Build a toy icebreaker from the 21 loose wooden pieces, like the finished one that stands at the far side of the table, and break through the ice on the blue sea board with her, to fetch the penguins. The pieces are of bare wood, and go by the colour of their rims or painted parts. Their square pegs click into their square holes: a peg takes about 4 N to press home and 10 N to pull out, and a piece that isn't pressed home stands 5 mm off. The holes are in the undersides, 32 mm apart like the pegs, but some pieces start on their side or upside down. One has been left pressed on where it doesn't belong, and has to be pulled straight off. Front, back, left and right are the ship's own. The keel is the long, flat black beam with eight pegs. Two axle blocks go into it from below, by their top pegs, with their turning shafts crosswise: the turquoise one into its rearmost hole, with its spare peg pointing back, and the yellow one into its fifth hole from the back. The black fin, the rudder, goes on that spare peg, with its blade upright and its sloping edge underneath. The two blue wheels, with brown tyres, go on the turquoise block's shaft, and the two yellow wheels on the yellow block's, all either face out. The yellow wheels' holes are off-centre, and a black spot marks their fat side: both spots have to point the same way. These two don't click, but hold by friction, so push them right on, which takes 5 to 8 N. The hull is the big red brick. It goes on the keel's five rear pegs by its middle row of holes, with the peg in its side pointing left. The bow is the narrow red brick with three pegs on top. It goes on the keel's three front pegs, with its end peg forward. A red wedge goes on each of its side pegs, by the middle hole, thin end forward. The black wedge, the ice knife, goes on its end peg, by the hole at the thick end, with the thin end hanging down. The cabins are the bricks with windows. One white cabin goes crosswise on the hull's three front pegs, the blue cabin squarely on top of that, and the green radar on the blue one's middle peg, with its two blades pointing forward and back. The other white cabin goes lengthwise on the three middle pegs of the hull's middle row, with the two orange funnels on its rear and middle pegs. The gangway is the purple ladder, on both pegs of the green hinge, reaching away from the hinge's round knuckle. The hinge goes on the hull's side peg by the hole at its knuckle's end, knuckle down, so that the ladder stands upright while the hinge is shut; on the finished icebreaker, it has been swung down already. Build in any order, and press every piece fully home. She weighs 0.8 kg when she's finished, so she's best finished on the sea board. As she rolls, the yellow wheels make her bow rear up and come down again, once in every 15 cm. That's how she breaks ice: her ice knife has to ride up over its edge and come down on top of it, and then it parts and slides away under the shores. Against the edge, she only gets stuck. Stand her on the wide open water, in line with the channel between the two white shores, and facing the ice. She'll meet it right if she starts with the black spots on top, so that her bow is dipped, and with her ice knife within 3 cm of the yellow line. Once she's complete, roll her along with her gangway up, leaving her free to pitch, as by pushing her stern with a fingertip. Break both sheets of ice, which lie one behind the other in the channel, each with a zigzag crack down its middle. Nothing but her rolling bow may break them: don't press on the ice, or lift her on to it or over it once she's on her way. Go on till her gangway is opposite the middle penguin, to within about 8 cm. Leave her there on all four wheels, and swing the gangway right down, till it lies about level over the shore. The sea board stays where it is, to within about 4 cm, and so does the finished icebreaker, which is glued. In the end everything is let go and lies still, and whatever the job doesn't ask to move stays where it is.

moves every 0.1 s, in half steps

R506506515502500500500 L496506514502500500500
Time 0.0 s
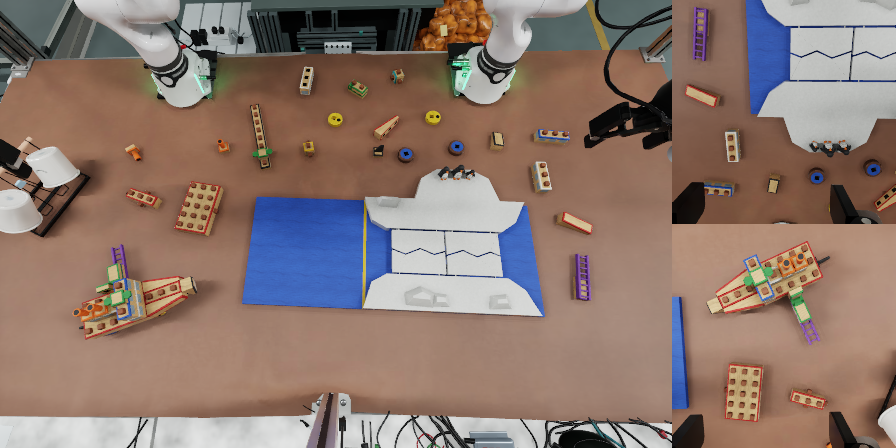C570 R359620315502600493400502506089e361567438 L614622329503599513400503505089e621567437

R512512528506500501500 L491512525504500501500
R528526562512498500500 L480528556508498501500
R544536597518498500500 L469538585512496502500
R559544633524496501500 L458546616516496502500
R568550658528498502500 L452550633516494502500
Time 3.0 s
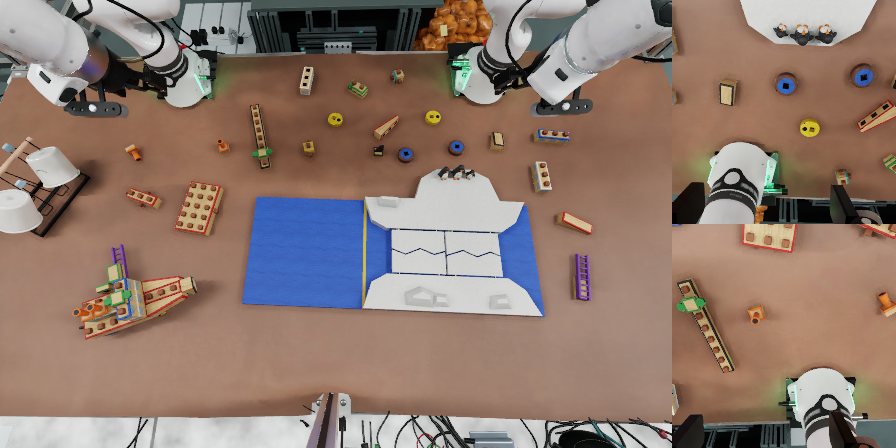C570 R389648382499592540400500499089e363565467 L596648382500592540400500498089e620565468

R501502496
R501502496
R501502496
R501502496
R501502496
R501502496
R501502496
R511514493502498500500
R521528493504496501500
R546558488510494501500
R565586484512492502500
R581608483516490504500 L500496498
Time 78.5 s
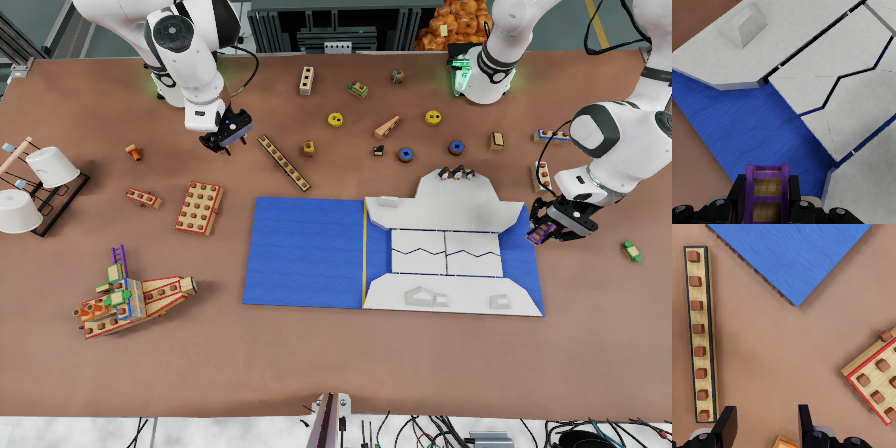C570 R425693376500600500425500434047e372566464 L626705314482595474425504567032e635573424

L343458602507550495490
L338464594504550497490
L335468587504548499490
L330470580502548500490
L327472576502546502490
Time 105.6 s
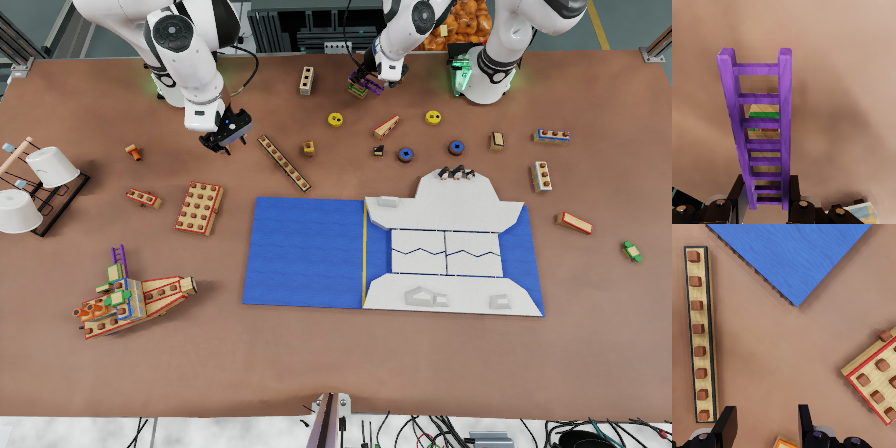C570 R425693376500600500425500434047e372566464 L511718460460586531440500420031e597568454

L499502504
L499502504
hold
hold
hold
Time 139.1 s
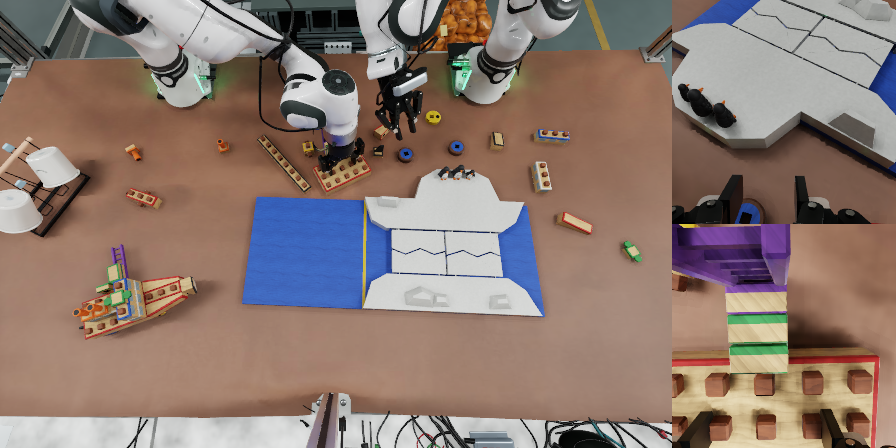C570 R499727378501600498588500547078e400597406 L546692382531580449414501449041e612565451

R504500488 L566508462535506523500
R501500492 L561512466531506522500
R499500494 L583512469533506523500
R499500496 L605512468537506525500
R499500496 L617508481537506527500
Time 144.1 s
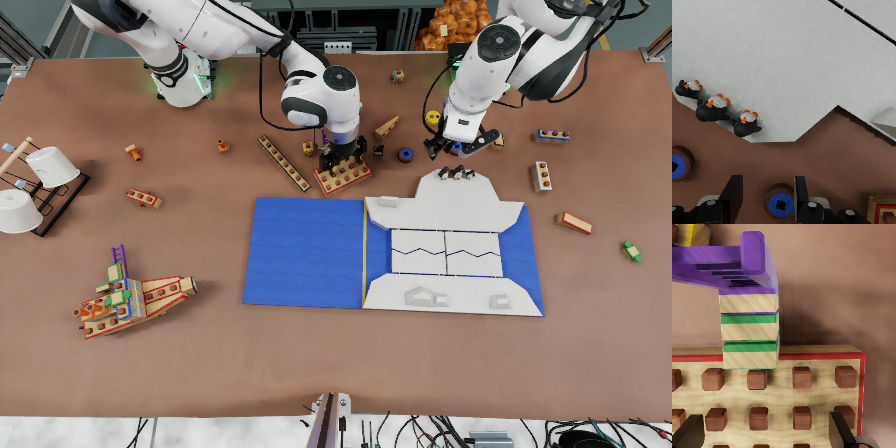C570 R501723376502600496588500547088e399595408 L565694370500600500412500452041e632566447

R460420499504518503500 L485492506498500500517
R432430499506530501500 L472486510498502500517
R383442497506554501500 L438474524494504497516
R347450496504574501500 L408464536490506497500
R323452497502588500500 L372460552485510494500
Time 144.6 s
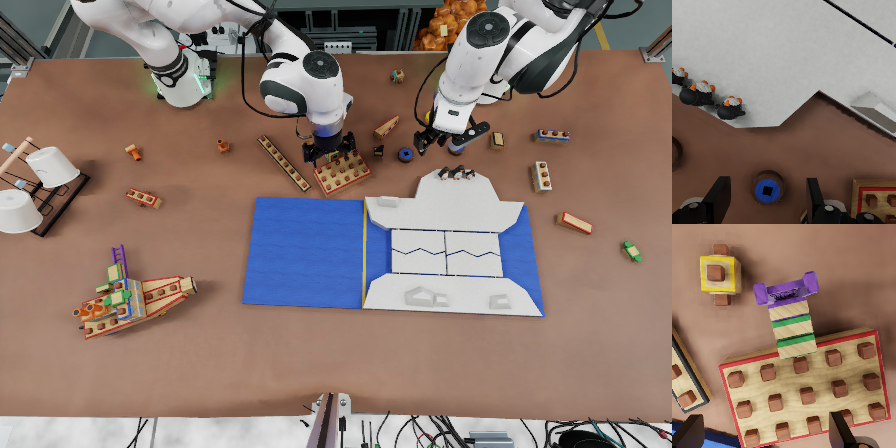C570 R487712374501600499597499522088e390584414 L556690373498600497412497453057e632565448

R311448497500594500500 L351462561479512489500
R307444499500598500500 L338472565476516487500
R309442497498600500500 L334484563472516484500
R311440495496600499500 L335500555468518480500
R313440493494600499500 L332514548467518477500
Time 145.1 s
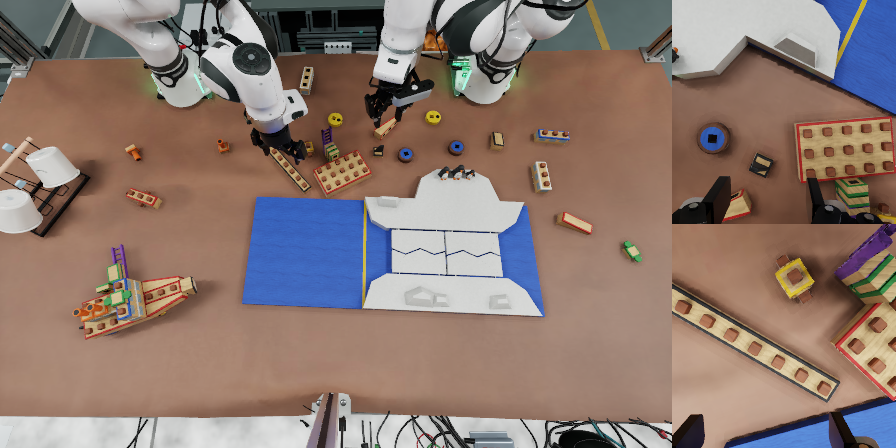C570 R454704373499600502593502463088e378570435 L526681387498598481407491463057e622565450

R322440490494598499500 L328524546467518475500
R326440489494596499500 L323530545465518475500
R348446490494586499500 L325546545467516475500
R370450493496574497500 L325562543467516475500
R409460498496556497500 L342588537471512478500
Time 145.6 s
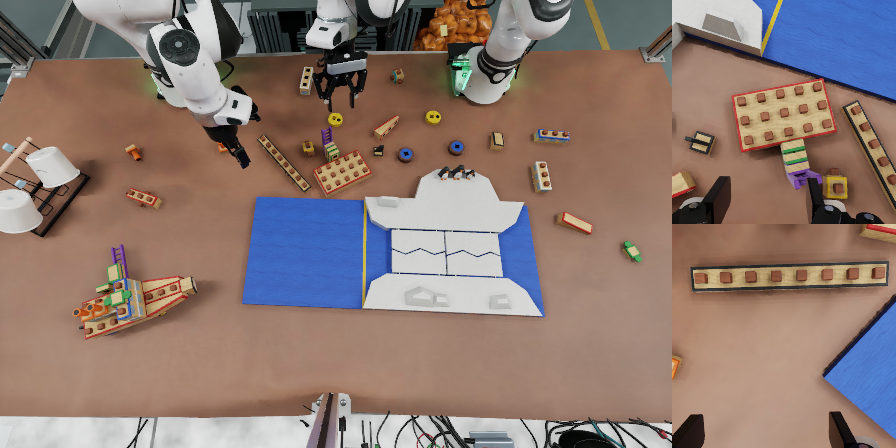C570 R424696371498600500562501421088e373566457 L496683400503593463403493476057e598569451

R439468500499542496500 L357610531474510480500e316584504
R469476502499526496500 L382630523480506483500e333590500
R490482503501516496500 L401640517484504484500
R500486502501510496500 L420636508490502487500
R504486501501508494500 L435628501491502489500
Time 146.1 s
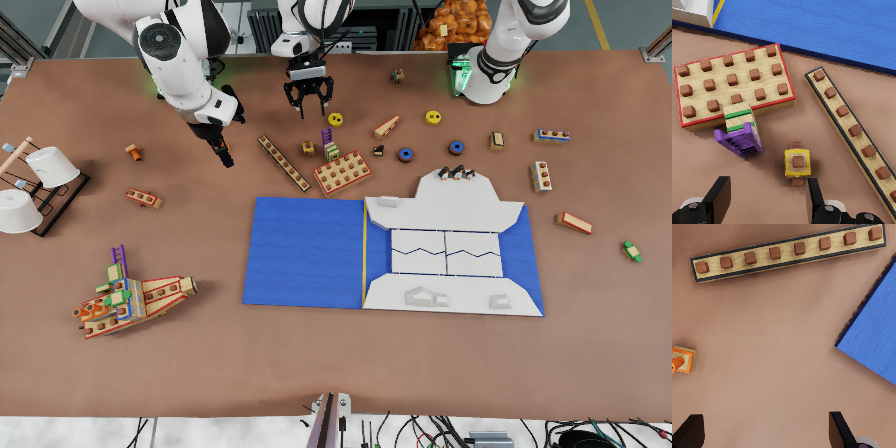C570 R418695371497600499552501414088e372566463 L477700406507588454402497480057e575580453

R504486499501508494500 L450606499493502491500
R504486499501506494500 L460586501495502493500
R502486498501504496500 L472560500495502495500
R502488500 L480542499
R504492501 L488532500
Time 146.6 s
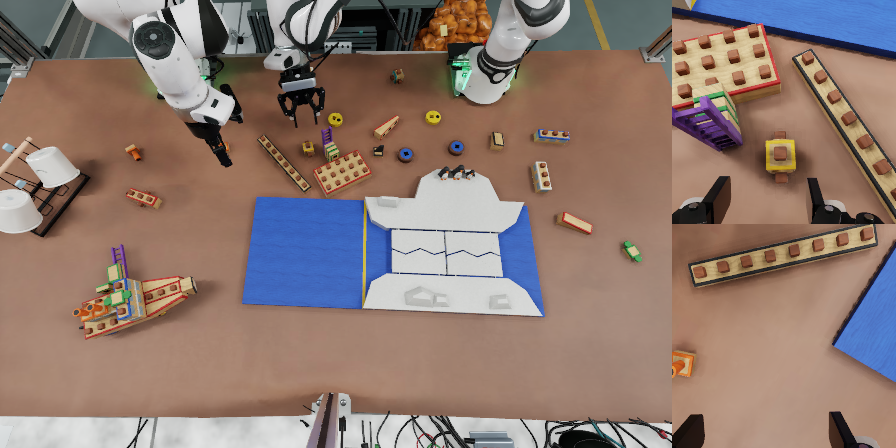C570 R418693371499600500549500413088e372566464 L472711406509587452402499481057e565587453

R506496501 L492530501
R506500501 L494530501
R506502501 L496532501
L496530501
L496524501
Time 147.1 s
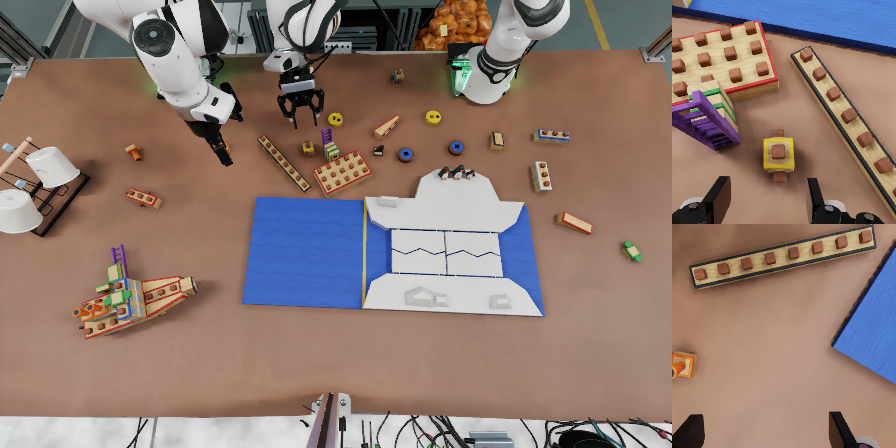C570 R418693371499600499549500413088e372566465 L471713406509587451402500481057e564589453

L496514499
hold
L500494498
L502492498
L504492499
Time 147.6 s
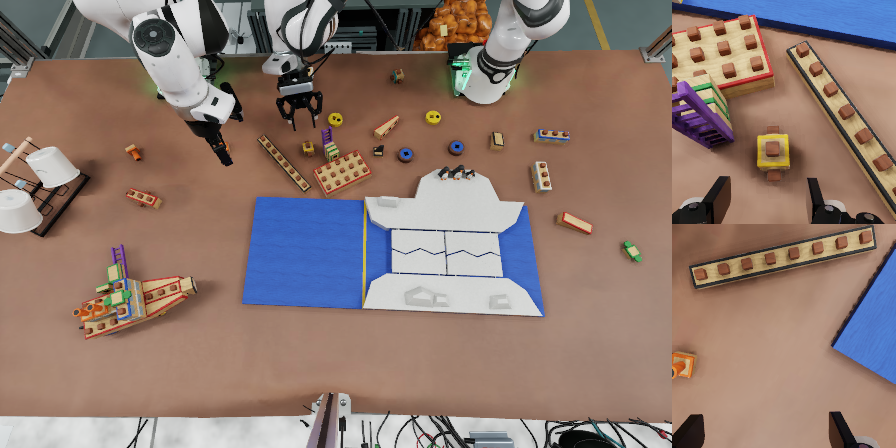C570 R418693371499600499549500413088e372566465 L470715406509586451402500481057e562591453

L508494499
L508494499
L508494499
L508494499
L508494501
L506494501
L506496501
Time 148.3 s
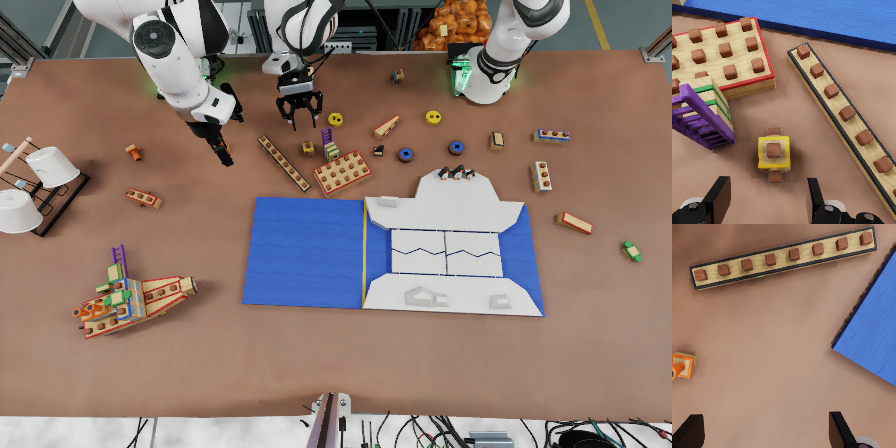C570 R418693371500600500549500413088e372566464 L470715406510586450402500481057e562591453

L506498501
L506500501
L506502501
L506502503
hold
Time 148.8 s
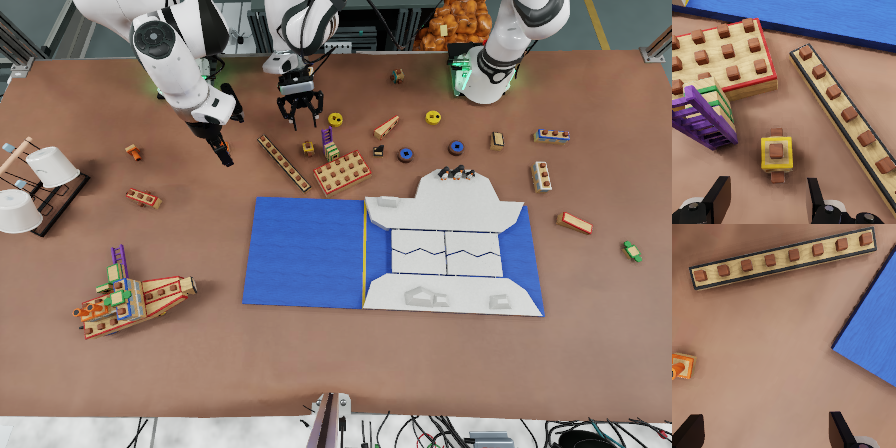C570 R418693371500600500549500413088e372566464 L471715406510586450402501481057e563590453

hold
hold
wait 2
L497514492502498500500
L496530483502496500500
L495548473502492502500
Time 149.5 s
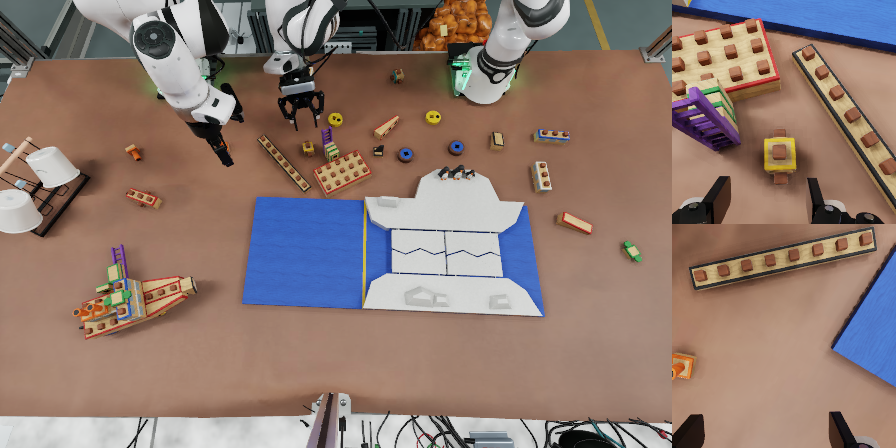C570 R418693371500600500549500413088e372566464 L471715406510586451402501481057e563590453

L495564465502490502500
L491568464502490502500
L488568468502492502500
L483560474500494502500
L479552477
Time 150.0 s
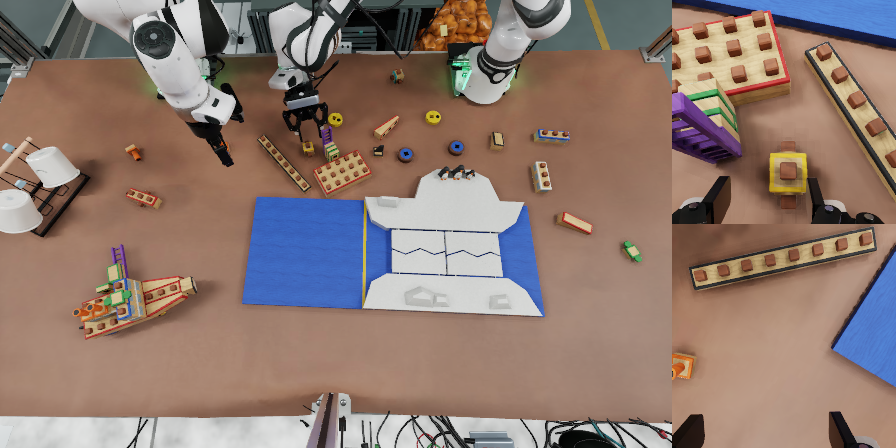C570 R418693371500600500549500413088e372566464 L474722401513586451403502477057e560593451

L475544478
L472536480
L474534480
L474534480
L479538479
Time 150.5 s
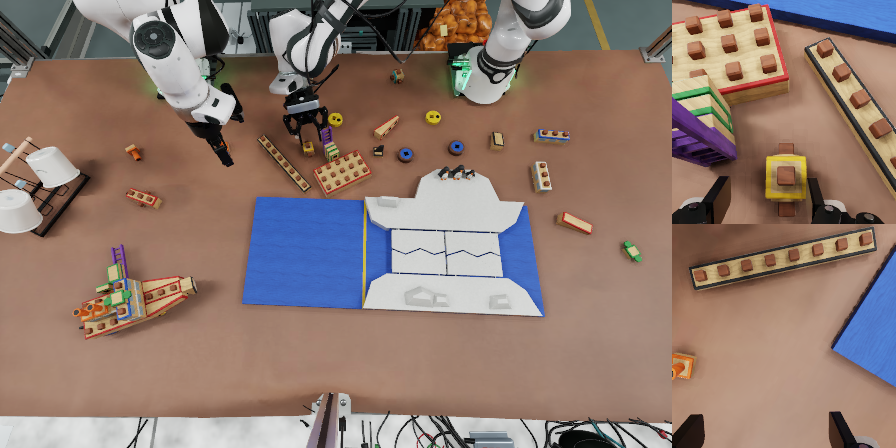C570 R418693371500600500549500413088e372566464 L474725400513586451403502477057e559595451

L479540477
L479538479
L476532481
L476526485
L474520486
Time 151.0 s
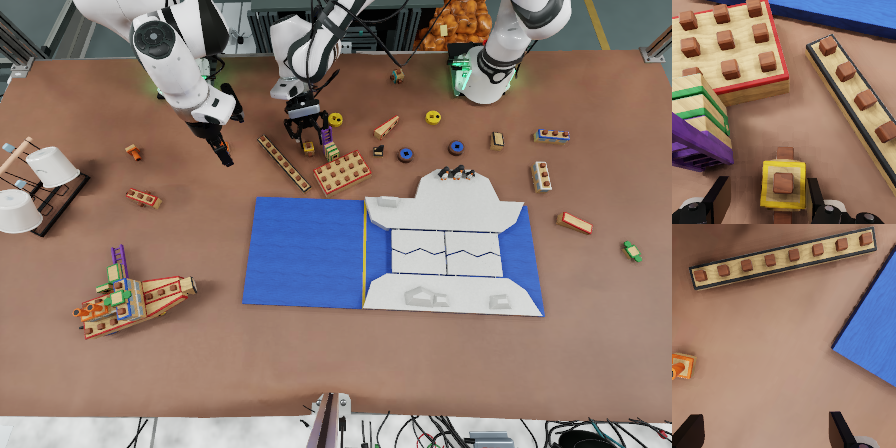C570 R418693371500600500549500413088e372566464 L474728398513586452403502476057e557597450

L477518489
L483514492
L491508495
L496502499
L500496500
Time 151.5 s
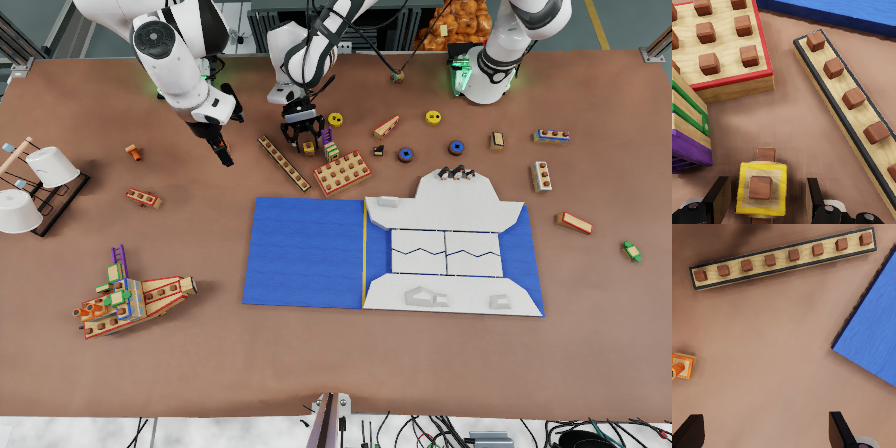C570 R418693371500600500549500413088e372566464 L471731397513586451403500476057e555600449

L502494502
L504494503
L506494503
L506496503
L506496503
L506496503
L506496503
L506496503
L506496503502500500460
L506496503502500500460
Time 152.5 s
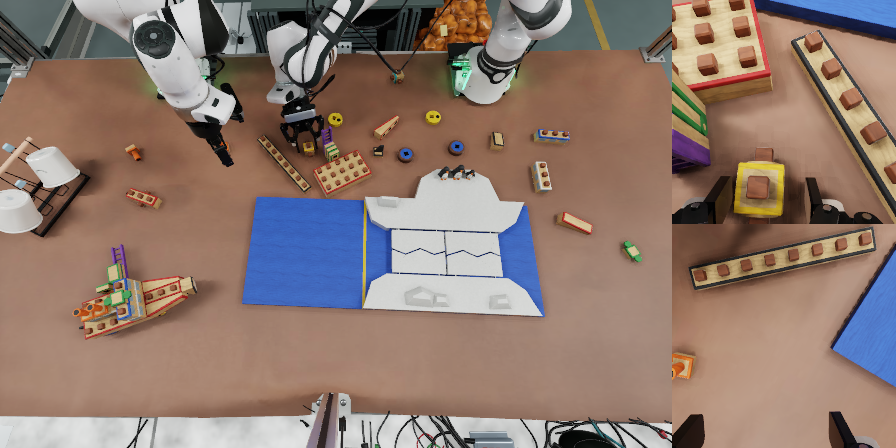C570 R419693371500600500549500413088e372566464 L471731397512586451403500476047e555600449

L506496503502500500460
L508498503502500500461
L508498503502500500468
L506500503502500500468
L502500502502500500468
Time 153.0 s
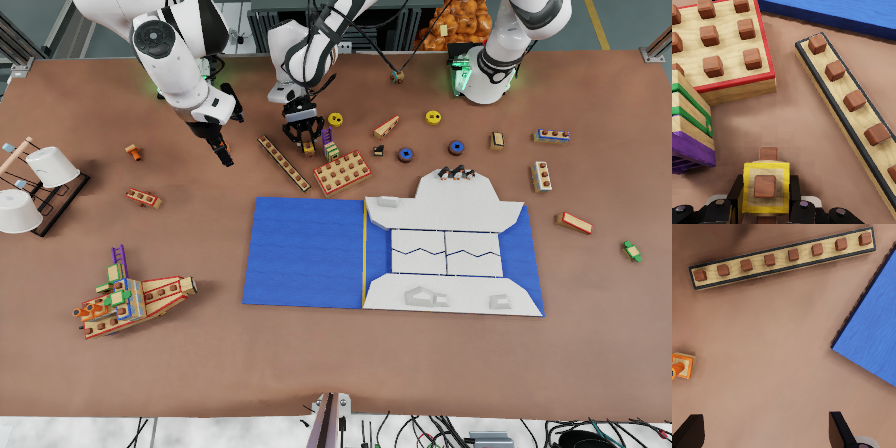C570 R419693371500600500549500413088e372566464 L472730397512586451403500476032e556599449

hold
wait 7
L500486502
L500470500
L502450500500490498490
L506434501500480498490
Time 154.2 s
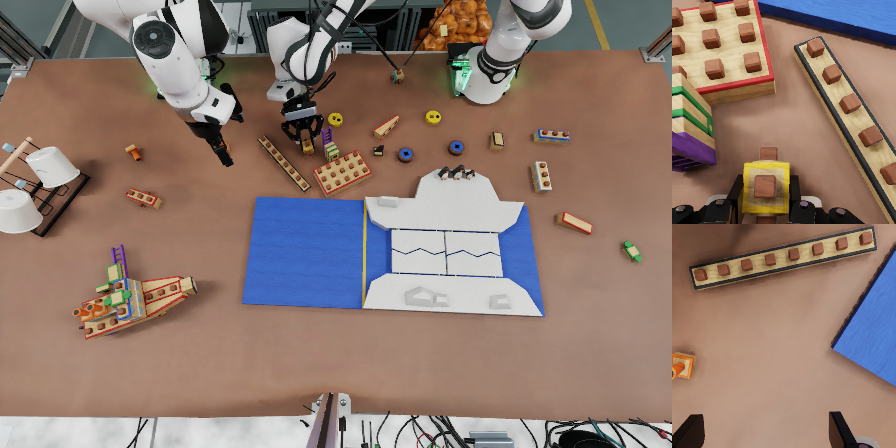C570 R418693371500600500549500413088e372566464 L471727397512587453404499473032e557598449

L512448500499466496490
L510466499496458497490
L504502501496464497490
L500534500494472497490
L494552499494482497490
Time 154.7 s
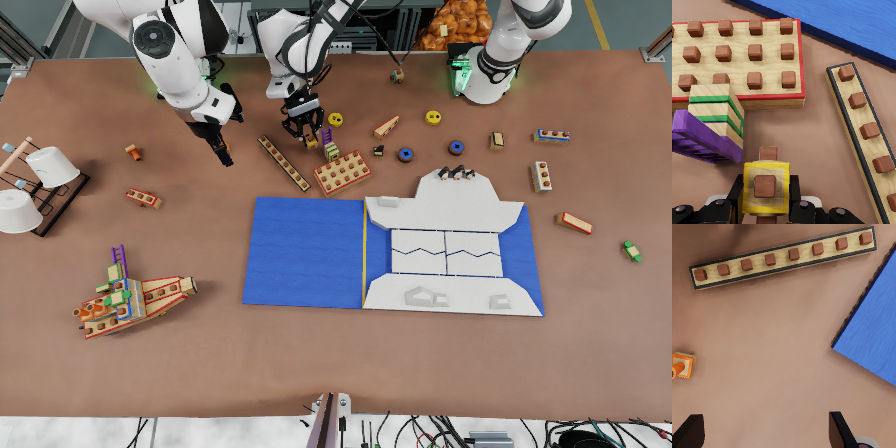C570 R418693371500600500549500413088e372566464 L474722398521588457410500457032e558596449

L490562497494488497490
L486556496494492497490
L482546496494494499490
L478532495496496499490
L479520493496496501490
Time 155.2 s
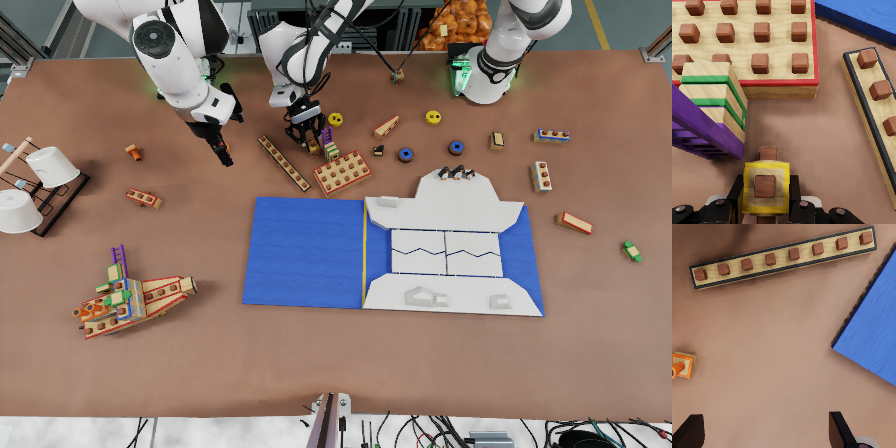C570 R418693371500600500549500413088e372566464 L476730398524587457411502454032e555601449

L479512493496496501490
L481510493496496501490
L481510493
L483512494
L487512494
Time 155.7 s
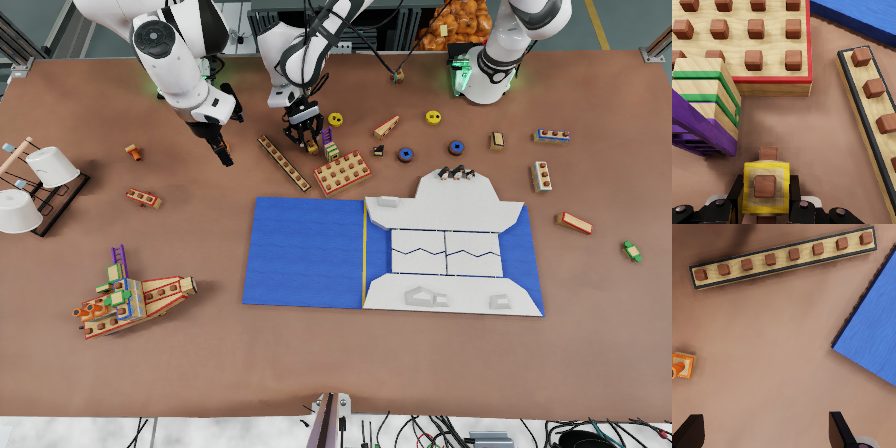C570 R418693371499600500549500413088e372566464 L474730398523587457411501454032e554602449

L490510497
L496506497
L498504498
L502504498
L502504498
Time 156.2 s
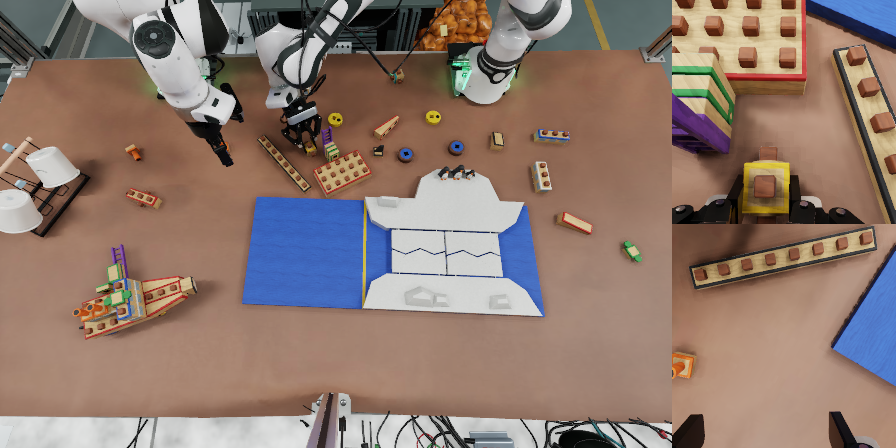C570 R418693371499600500549500413088e372566464 L473731397524587456412500453032e553604449

L502504500
L502504500
L502504500
L502504500
L502504500
L502504500
L502502500
L504500501
L504500501500500500514
L504500501500500500512
L504500501500500500512
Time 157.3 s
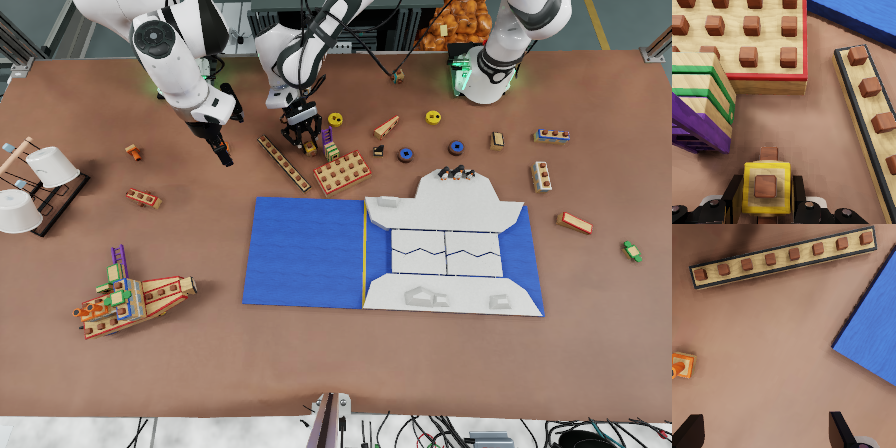C570 R418693371499600500549500413088e372566464 L473731397524586456412500453037e553604449

L502498500500500500506
L498488500
L496486499
L496486499
L498486500
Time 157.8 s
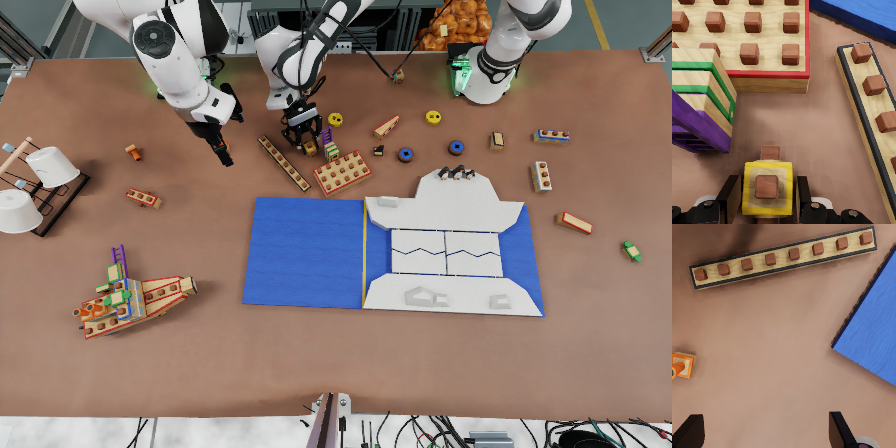C570 R418693371499600500549500413088e372566464 L473732397525586456412501452044e552605449

L500488500
L502490500
L504492501
L504492501
L506494501
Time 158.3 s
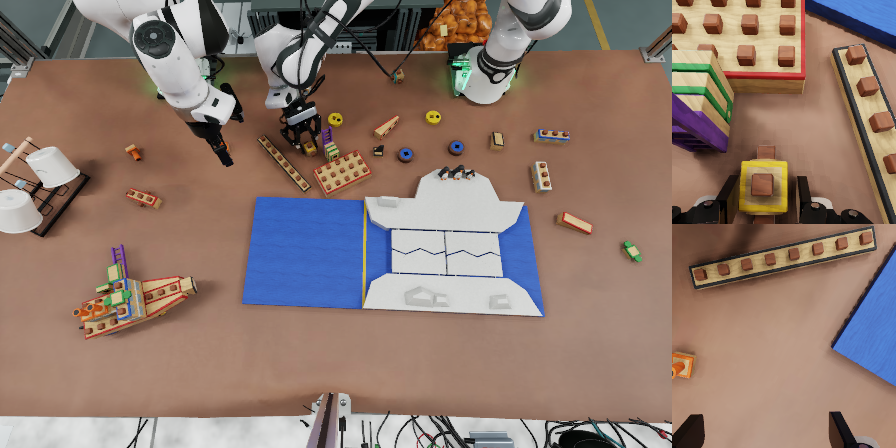C570 R418693371499600500549500413088e372566464 L472731397524586456412500452044e553604449

L503482508
L500470516
L496450530
L495434540
L513440554510510487540
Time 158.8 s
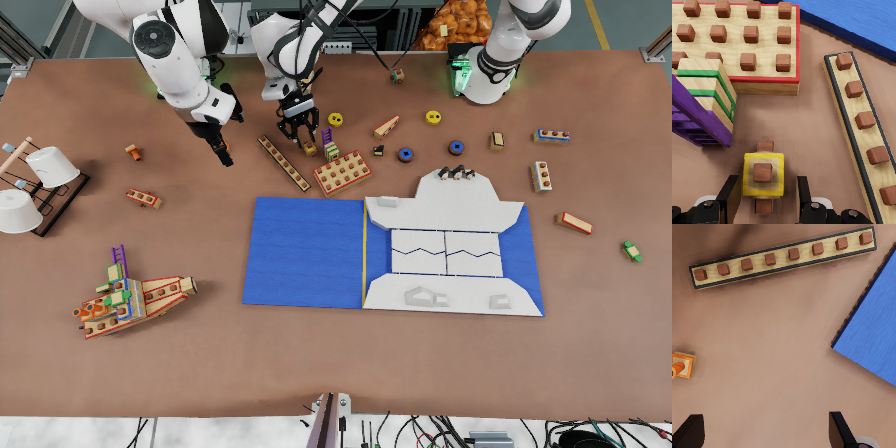C570 R418693371499600500549500413088e372566464 L471724400523586455412499453044e554601451

L532454563519520480540
L564476579532534468538
L589492589542544459525
L610500597552554455511
L618498602559558453500
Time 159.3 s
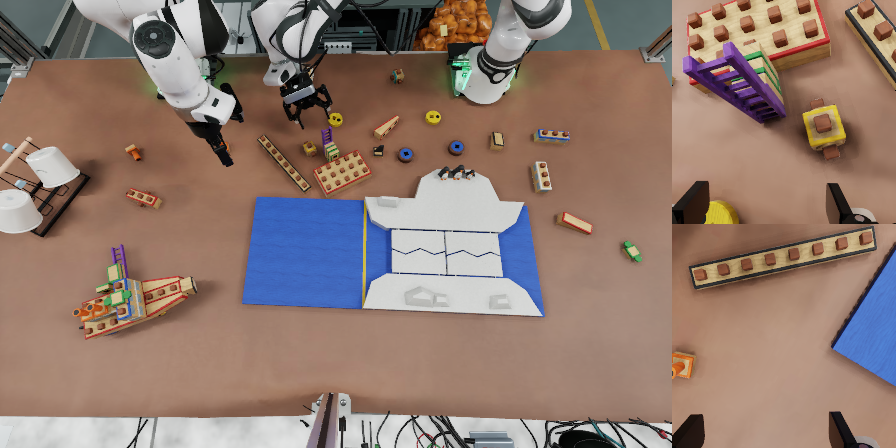C570 R418693371499600500549500413088e372566464 L481720415532588466406526478084e559595451

L621496605562560456500
L623492605564562458500
L623490605566562460500
L623490607568562463500
L617490604569560469500
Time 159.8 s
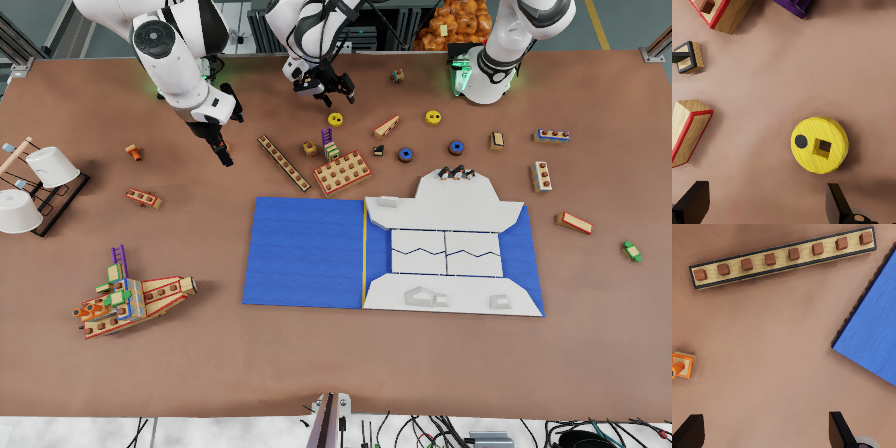C570 R418693371499600500549500413088e372566464 L502719434547587486418549531084e565588449

L614490600568558473500
L602490586561548478500
L589488574555542481500
L561488559546532486500
L540490550540526489500
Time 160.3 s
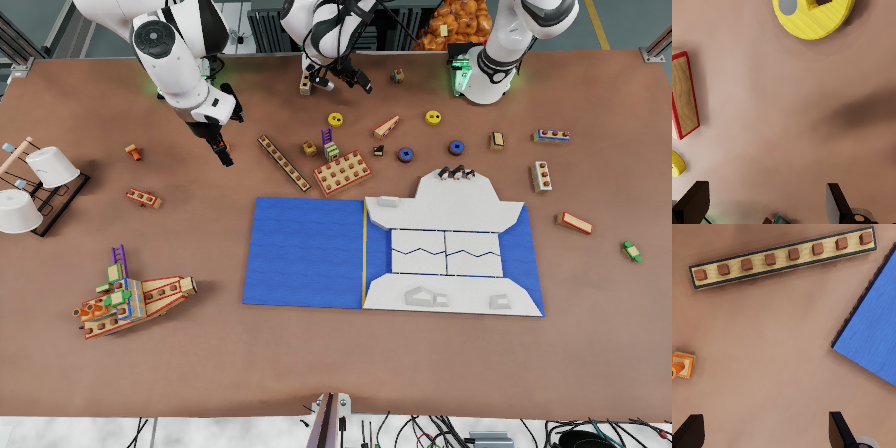C570 R418693371499600500549500413088e372566464 L517719448556583500438542566084e569585447

L538490549538524491500
L544490552538526491500
L568492566550532490500
L588490578558536490500
L595488577560536490500
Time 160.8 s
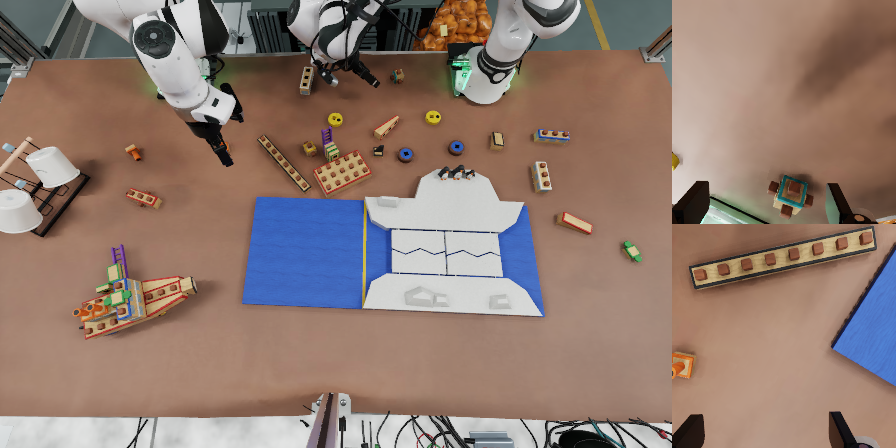C570 R418693371499600500549500413088e372566464 L527719459563576511457523587084e570584446

L592486569555534493500
L572486552543524496500
L555484540533518498500
L533486525520510499500
L516486514514504502500e516492488
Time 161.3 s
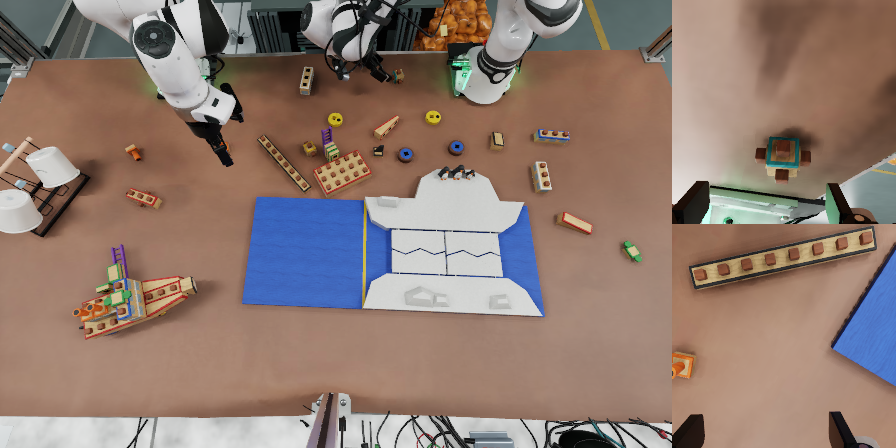C570 R418693371499600500549500413088e372566464 L538719467568571518470504595084e572582445

L507488509508502501500
L503488506506500501500
L503490504
L503492504
L504492503
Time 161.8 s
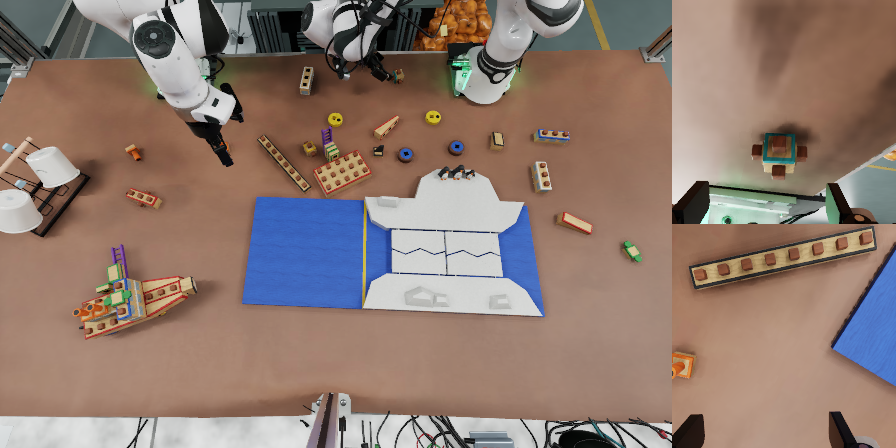C570 R418693371499600500549500413088e372566464 L539718468568570520471502596084e573582444

L504492503
L502494500
hold
hold
hold
